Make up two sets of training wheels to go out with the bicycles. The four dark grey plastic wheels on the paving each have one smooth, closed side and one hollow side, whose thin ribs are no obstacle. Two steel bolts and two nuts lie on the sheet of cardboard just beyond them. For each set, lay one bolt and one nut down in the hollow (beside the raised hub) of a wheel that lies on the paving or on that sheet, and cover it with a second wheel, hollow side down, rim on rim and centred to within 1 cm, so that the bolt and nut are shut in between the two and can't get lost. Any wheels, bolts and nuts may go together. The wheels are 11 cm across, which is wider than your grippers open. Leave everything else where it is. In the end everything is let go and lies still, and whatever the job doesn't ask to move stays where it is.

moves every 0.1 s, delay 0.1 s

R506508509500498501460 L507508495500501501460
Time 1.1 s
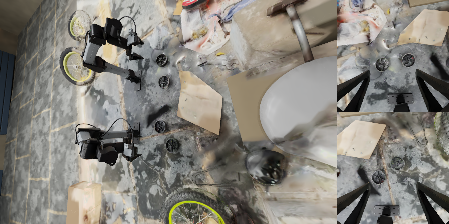C563 R390634219548588500504498400098 L387633363550587499502498400098

R512516519500497501460 L514516490500501501460
R521528533500494502460 L525529482500502502460
R525536542499493503475 L531539476500502504474
R528542546499493504487 L534546473500502505486
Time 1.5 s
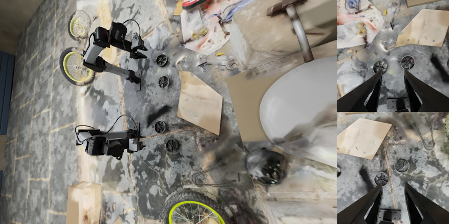C563 R394639225547588503509499400047 L391637360550587498499498400048

R529544547499494504500 L536548473500501505500
R529544546499495504500 L536547473500501505500
R528543547498495504500 L536547473500501505500
R528543547498494504500 L536548473500501505500
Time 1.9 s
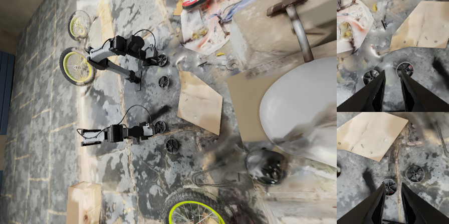C563 R406656245542590508522499402035 L405655349545589495493498400034

R529543547498494503500 L535548472500501505500
R529544547498493503500 L535548472500502505500
R529544548498493503500 L536548471500502504500
R531541549499492503500 L538546471500503504500
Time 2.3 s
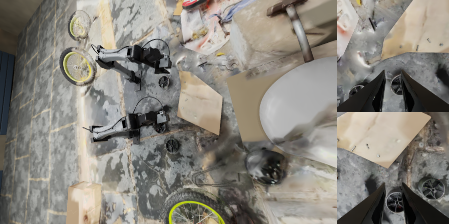C563 R415672261537592511531499405035 L417672340539592493490497401034

R535535551500492501500 L541541470500503502500
R538530552501492498500 L540535473500502499500
R536530552501492498500 L536533477500502498500
R526530538501494498500 L524530486
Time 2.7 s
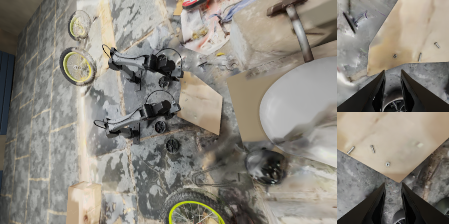C563 R423688275530595512538499408035 L426688332534594492486497401034

R518531524502496497500 L516527492
R511522512502498497500 L509519496
R504519506 L502518498
R499520503 L499519499
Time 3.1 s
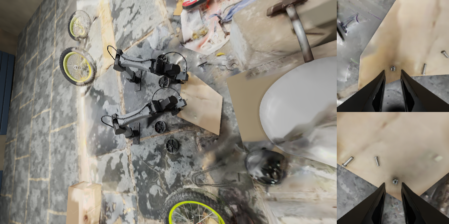C563 R431699284533593514542499409035 L432697329536593491485497401034

R499519502 L500518499
R501516501 L501516501
R503513499 L503515503
R503510499 L502512503
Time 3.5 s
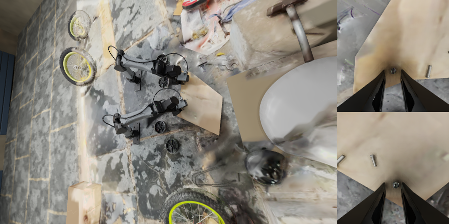C563 R431703284532594514542499409035 L432701329536593491485497401034

R502509500 L501509502
R502509501 L501506501
R502509501 L501506501
R502509501 L501506501
R502509501 L501506500
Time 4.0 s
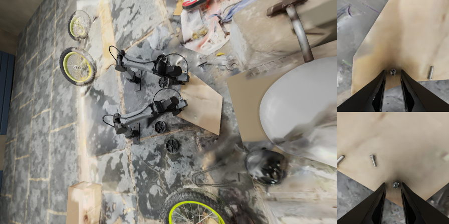C563 R431703284532594514543499410035 L433702329536593491485497401034

R501509501 L500506500
R501509501 L500505500
R501509501 L500504501
R501509501 L500503501
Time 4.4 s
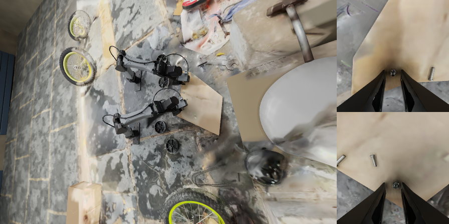C563 R431703284532594514543499410035 L433703329535593492485497401034

R501510501
R501510501
R503505499500499501465 L501501499500500500466
R504501497500499501465 L502501499500500500466
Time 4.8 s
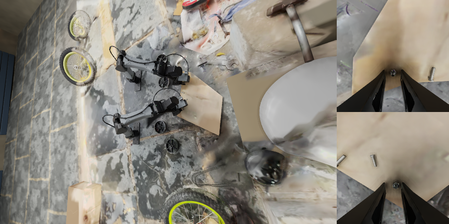C563 R431703284533593515543499410023 L433703329536593492485497401023

R500500500500500500488 L500500500
R500500500500500500490 L500500500500500500504
R500500499500500500490 L500499499
R500500499500500500490
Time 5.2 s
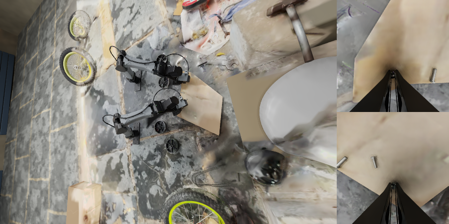C563 R431703284533593515543499410011 L433703329536593493485498401012

hold
hold
L499499498
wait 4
R499489500 L499499499499500500486
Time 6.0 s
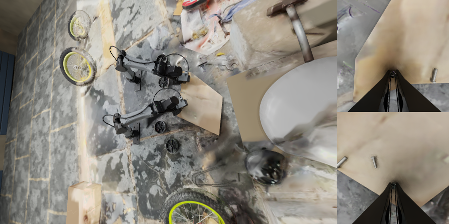C563 R431703284533593515543499410011 L433703329536593493485498401014

R499478499 L499499499499500500486
R494459495 L499485500499500500489
R491441491 L498470500499500500489
R482436483503498494490 L489449510499496500489
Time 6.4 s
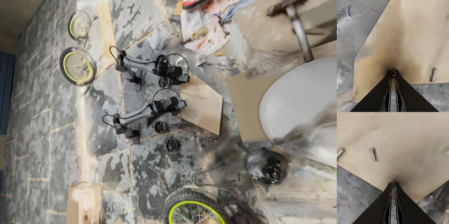C563 R427702282526596512543499410011 L433703329535593493485498401011

R476437476504497491490 L484429519499492497490
R461454467503495493490 L477429535498486492490
R454473464502495496490 L470439548498480488490
R451485463502494497490 L453464558499476493490
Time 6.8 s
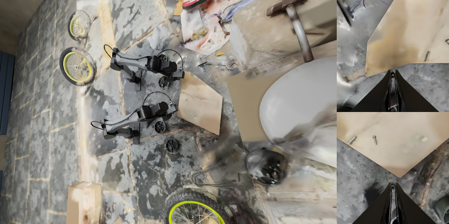C563 R416688272529595513544499410011 L424691336531595495491498400011

R452487464502494497490 L447482558499475496490
R453486465502493496490 L447487557499476496490
R454486467503493495490 L448486557500476495490
R453490467502492496490 L449484557500476495490
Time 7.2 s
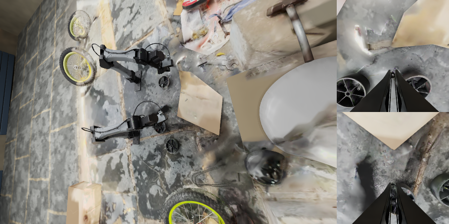C563 R398688258528595514547499412011 L406688354532595503516498401011

R452493466502492497490 L448485556500476495490
R457502471502492497490 L447488555500477496490
R464509477502492497490 L445491553500478497490
R479518490502493498490 L460506537500485497490
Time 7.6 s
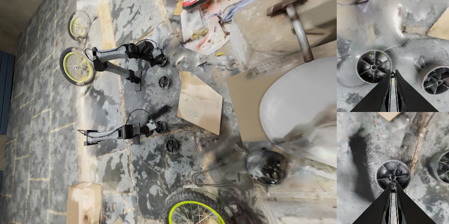C563 R382689245528595516549500413011 L389687374532594512542497409011

R492522498502494497490 L475519521500492497490
R499518503502495497490 L490524507
R499514503501497499490 L496520501
R502510505 L502514498
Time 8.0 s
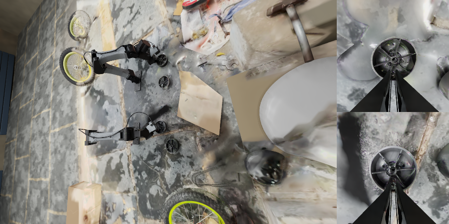C563 R378697243529594517553499415011 L380694382531594517552498414011

R503509506 L503512497
R502505505 L503505498
R501501504 L502499498
R501498504 L503495499
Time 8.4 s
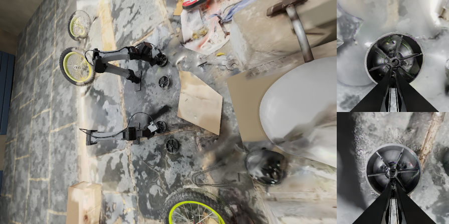C563 R378701243528594517553500415011 L380700382530594516552498414011

R502497504 L504494499
R502497504 L504494498
R502497505 L504494498
R502497504 L503495499
R502497503 L503494500
R502497502 L503495500
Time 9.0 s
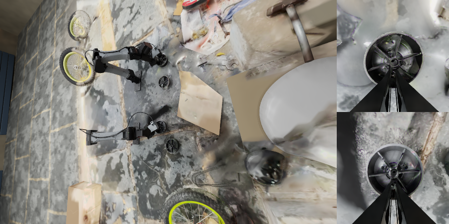C563 R378701243528594518554500416011 L380700382530594516551498414011

R502497502 L503495500
R502497502 L502497501
R502497501 L501497501
R502497501 L501498501
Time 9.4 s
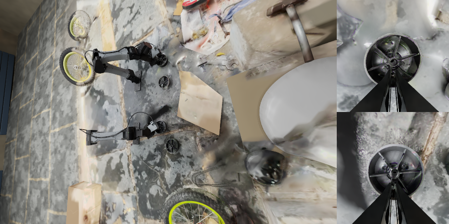C563 R378701244528594518554500416011 L381699381532594516552497415011

R502497500 L501498501
R502497500
R502497500
R502497500
R502497500
R502497500
R502498500
R502498500
R502498500
hold
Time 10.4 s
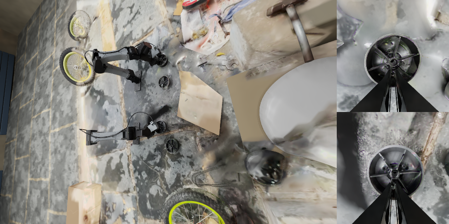C563 R378700244529594518554500416011 L381698381532593516552497415011

hold
hold
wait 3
R499500500500500500524
R499500500500500500524
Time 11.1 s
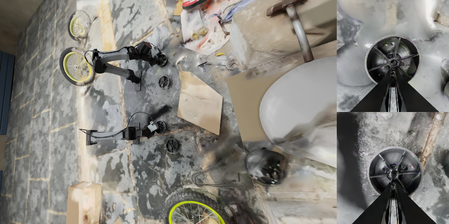C563 R379700244529594518554500416013 L381698382533593516552496415011

R499500500500500500517
hold
hold
hold
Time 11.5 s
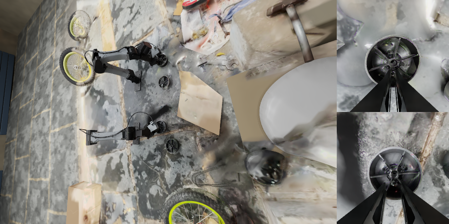C563 R379700244530594518554500416033 L381698382533593516552496415011

R499488500
R499474500
R513457509
R525448517501499497500
R539465531
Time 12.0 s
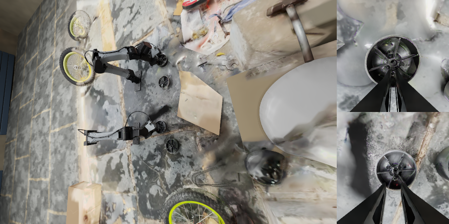C563 R379690246528594519555501416033 L381698382532593516552496415011

R548488540
R550506545498502503500
R553508544497504502500
R555505543497504500500
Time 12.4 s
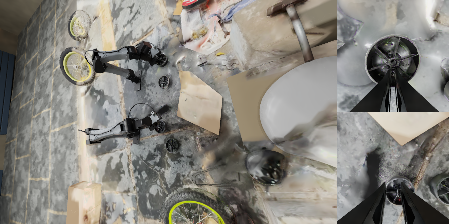C563 R395683261528593522559502419033 L381698382532593516552496415011

R556505543498504500500
R557507544498504500500
R555509544497503501500
R552514543497503501500
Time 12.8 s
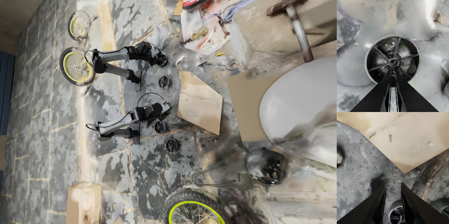C563 R414682278529593523558502419033 L381698382532593516552496415011

R552517542497502501500
R548520538497502501500
R544522535497502501500
R535530527497502501500
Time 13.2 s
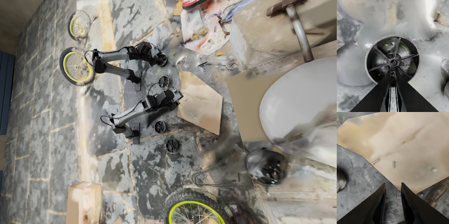C563 R431684294528593523559502419033 L381698382532593516552496415011

R528538521497502501500
R515545509496502502500
R507549501496502502500
R503541497496502501500
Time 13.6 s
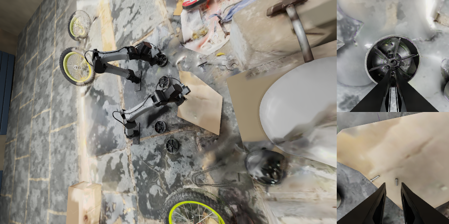C563 R440692301530593524559502419033 L381698382532593516552496415011

R497540493495501503500
R497537490494501504500
R500535489495501504500
R500532489495501504500
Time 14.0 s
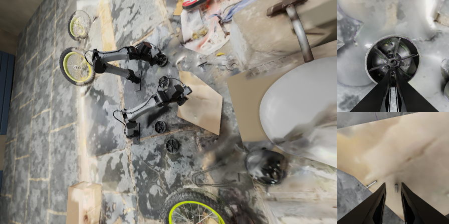C563 R441696302531592524558501419033 L381698382532593516552496415011

R499531489495501504500
R498529490495501504500
R497528490495501504500
R497528490495501504500
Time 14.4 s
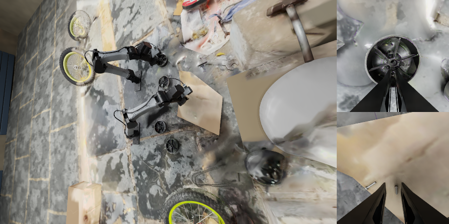C563 R441697302531592524558501419033 L381698382532593516552496415011

R497528490495501504500
R497524491495501504500
R499515494496500502500
R500505496
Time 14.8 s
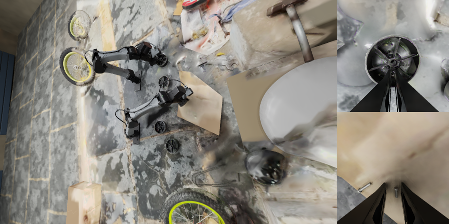C563 R441703301528594521558501419033 L381698382532593516552496415011

R500504496
R500504496
R499503495498501500466 L500501500500500500523
R499501493499501500467 L500500500500500500523
R498501495500500501489 L500485500500500500518
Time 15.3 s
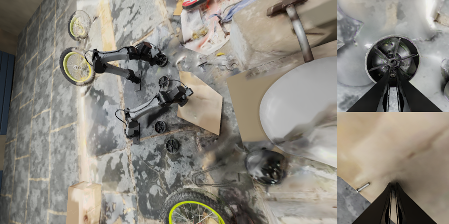C563 R441703301529594520558500419010 L381698382532593516552496415024

R497501495499500501493 L500470500
R497486495499501502493 L513457487501505498500
R497471494499501502493 L525451473502510496500
R488452487 L536467453502515496500
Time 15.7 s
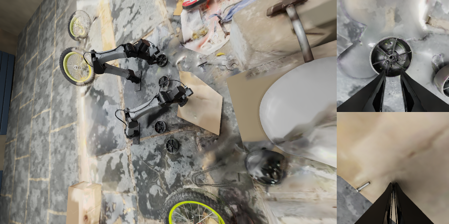C563 R439703299526595519558500419008 L382689379530594513549497413033

R484437483503501496493 L540484443501517497500
R471439475505501494493 L539498437501518500500
R463441471506501492493 L538504437501517501500
R456455466506501492493 L540502438501517500500
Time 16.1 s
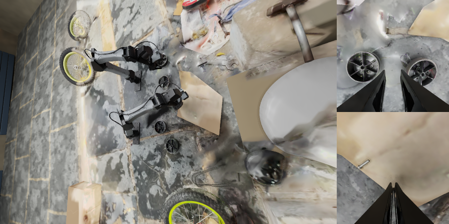C563 R431696292523596515557499418008 L394683358535593505526496403033

R449470462505501495493 L543500438501518499500
R443479458504501497493 L544502438501518499500
R442479457504501496493 L543505436501519499500
R442477458505500495493 L542511436501520499500
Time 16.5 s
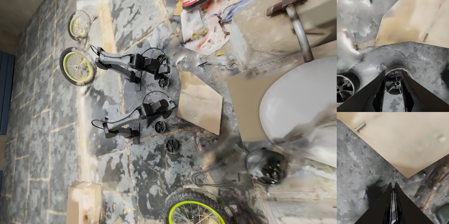C563 R412692276524596514555499417008 L407683336535594497503496400033

R443478459505500494493 L542515435501521499500
R444481460505500494493 L538523440501520499500
R444485461506499495493 L534529444500520499500
R459500474506498496493 L520537463500514500500
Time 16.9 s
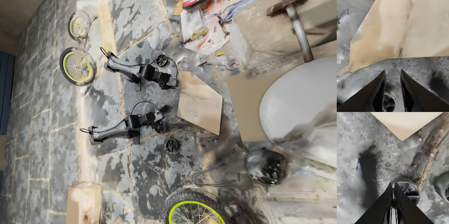C563 R391690259526596513553497415008 L421688316535593491482497402033

R472515486506497496493 L509542480500509500500
R487522500505497498493 L500536493500505501500
R493519504505497499493 L493534499501503503500
R501510509505498497493 L491532502502502505500
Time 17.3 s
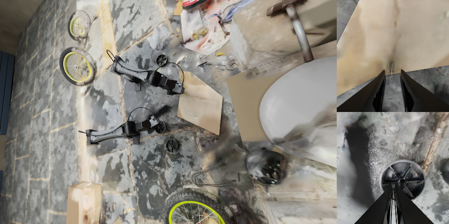C563 R381697251528595514553497415008 L426696309538591486474496403033

R501510511505498499493 L493529504502502505500
R500504510505499499493 L493524504502502505500
R500498509505499499493 L493520504501502504500
R500494509505499499493 L492517502501502503500
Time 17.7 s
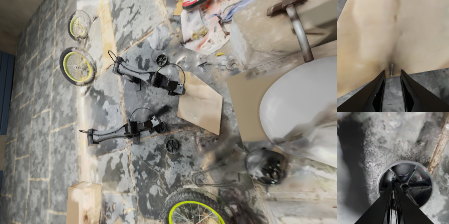C563 R382701252528595514553497415008 L426699309537592487474497404033

R501493509505499498493 L492516501501502503500
R501493509505499498493 L491517502501502504500
R501493509505499498493 L491516503501501504500
R501493508504500499493 L492514502501501503500
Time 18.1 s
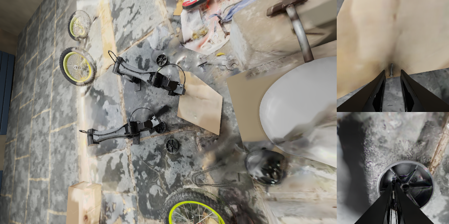C563 R382702252528595515553497415008 L426701309536592487473497404033

R501493506503500498493 L495509501
R502494505503500498493 L498505501
R502495503 L498503500
R501498501 L498503500
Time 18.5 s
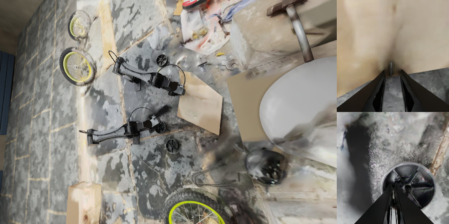C563 R381700253529594518554500416008 L425703309535593487472497404033

L498503500
L498503500
L498503501
L499503501
R501499500499500500514 L498501502500500501466
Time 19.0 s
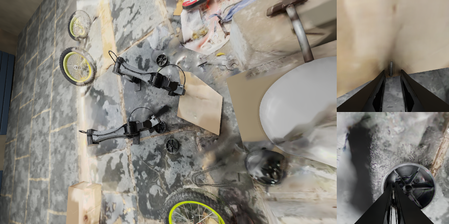C563 R382700254529594519554500416008 L425703309535593487472497404033

R501500500499500500509 L498499503500500501466
R501490500499500500505 L498499502500500502488
R501481499 L497499502500500502492
R504465498500501499500 L498486502500500502492
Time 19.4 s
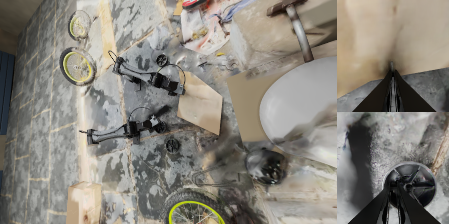C563 R380700253527594518554501416016 L425703309535593487472497404008

R511451498500502496500 L498472503499500501492
R520455483500507496500 L497451511499496499492
R526464468500513496500 L496432519498493496492
R528481454500517498500 L492430537497486492492
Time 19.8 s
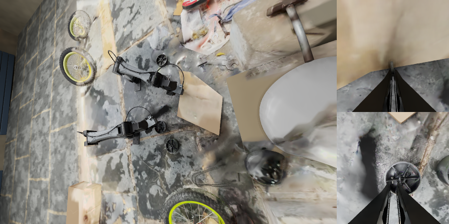C563 R383687251529594517550500413016 L419701312526596490472498404008

R528491450499518499500 L491437550497480489492
R527498449499517501500 L477459562498475492492
R528500449499517501500 L467482568500474497492
R530499449499517500500 L464491569501473498492
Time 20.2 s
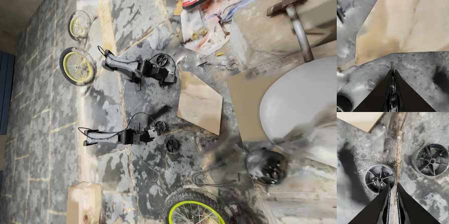C563 R391685234533594510528500404016 L414686326533594492489496401008

R530500448500517499500 L467489569501473496492
R529501447499518499500 L468486568501473495492
R529502446500518500500 L468486569501474495492
R528503449500518500500 L467489569502474495492
